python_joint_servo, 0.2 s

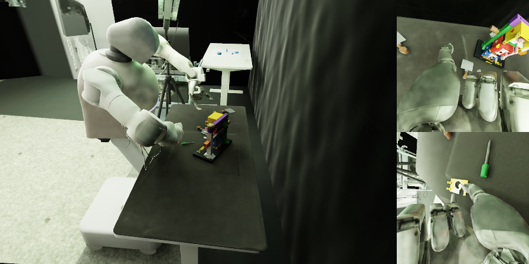R joints 82 -35 -35 103 126 -35 -17, 232 62 49, 36 80 -48, 88 -47 -12, 26, tips -51 -77 195, -49 -110 194, -28 -79 96, -7 -84 89, 10 -90 78. L joints 97 -78 -24 101 108 -49 -28, 423 267 177, 80 -46 -39, -59 -74 -32, 92, tips -56 43 197, -57 151 197, -25 77 97, -6 79 93, 13 85 83. Camera 473 -1095 816, -6 84 -53, 100 7 0
right.servo_j([1.439, -0.606, -0.603, 1.803, 2.206, -0.605, -0.295])
right.gripper.move(0.026)
right.move_thumb(-0.051, -0.077, 0.195)
right.move_index(-0.049, -0.110, 0.194)
right.move_middle(-0.028, -0.079, 0.096)
right.move_ring(-0.007, -0.084, 0.089)
right.move_little(0.010, -0.090, 0.078)
left.servo_j([1.690, -1.369, -0.427, 1.760, 1.889, -0.854, -0.486])
left.gripper.move(0.092)
left.move_thumb(-0.056, 0.043, 0.197)
left.move_index(-0.057, 0.151, 0.197)
left.move_middle(-0.025, 0.077, 0.097)
left.move_ring(-0.006, 0.079, 0.093)
left.move_little(0.013, 0.085, 0.083)

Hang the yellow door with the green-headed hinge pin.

right.servo_j([1.431, -0.604, -0.591, 1.801, 2.212, -0.607, -0.283])
right.gripper.move(0.029)
right.move_thumb(-0.051, -0.078, 0.195)
right.move_index(-0.048, -0.110, 0.194)
left.gripper.move(0.095)
left.move_index(-0.057, 0.150, 0.197)
left.move_middle(-0.026, 0.077, 0.097)
